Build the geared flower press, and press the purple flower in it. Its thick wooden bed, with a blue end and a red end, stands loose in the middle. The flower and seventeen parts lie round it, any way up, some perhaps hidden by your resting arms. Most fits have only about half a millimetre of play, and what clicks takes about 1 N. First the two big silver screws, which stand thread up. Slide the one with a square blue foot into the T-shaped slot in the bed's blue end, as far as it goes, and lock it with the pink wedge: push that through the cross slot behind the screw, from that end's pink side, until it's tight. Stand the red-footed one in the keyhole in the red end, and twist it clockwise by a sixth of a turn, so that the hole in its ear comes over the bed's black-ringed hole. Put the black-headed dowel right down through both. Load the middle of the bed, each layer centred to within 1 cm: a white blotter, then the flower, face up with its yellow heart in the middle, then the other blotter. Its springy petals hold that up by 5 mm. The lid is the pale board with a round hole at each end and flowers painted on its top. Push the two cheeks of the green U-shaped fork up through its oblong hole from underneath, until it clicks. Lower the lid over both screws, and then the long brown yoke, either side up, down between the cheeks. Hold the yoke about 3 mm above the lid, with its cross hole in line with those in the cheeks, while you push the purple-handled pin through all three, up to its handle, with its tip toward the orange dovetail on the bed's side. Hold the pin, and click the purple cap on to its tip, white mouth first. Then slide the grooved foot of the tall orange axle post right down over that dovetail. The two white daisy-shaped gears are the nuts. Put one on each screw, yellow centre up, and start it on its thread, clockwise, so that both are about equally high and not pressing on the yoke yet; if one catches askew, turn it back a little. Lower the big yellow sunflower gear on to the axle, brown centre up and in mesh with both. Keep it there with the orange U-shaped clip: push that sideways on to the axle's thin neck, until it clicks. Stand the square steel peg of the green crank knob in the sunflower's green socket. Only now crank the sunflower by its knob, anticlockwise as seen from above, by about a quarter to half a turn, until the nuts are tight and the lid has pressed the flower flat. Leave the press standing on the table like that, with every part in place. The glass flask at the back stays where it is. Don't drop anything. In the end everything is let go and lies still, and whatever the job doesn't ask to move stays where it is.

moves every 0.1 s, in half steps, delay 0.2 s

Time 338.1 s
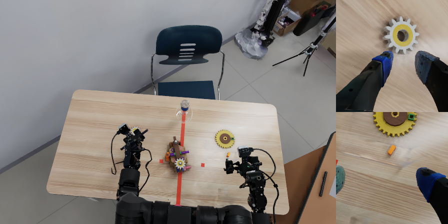C564 R578779328487574566599504515076e581738243 L460804368491572569578462549005e461745286

L499510512
L497514508
L501512508
L499510508
L501508506
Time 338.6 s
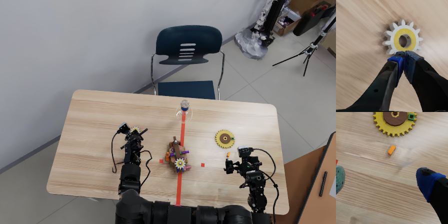C564 R578779328487574566599504515076e581738243 L460807370492572569578461549000e462743290

L500508502
L500510502
L500508500
hold
hold
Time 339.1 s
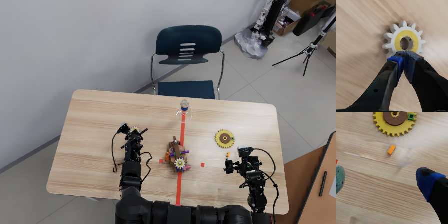C564 R578779328487574566599504515076e581738243 L460809371492571570578461549000e463742293

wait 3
L500504500
L500504500
L500504498
hold
L500508498
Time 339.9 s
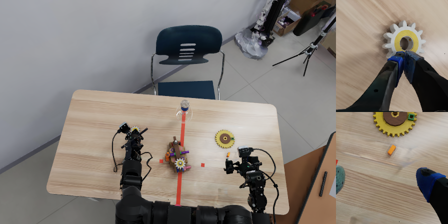C564 R578779328487574566599504515076e581738243 L460809372492571570578461549000e464741295

L500508498
L500506496
L499506494
L500508480
L501508464496498502500
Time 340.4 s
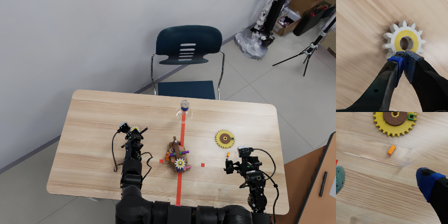C564 R578779328487574566599504515076e581738243 L460809372492571570578461549000e464741294

L502514456
L506512457
L508512459
L511510461
L511512461
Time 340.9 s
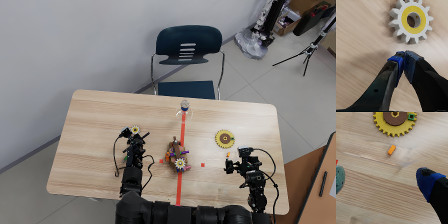C564 R578779328487574566599504515076e581738243 L463810365491572569578462549000e463746285

L511512461
L513512461
L511512461
L511510463
L509508463
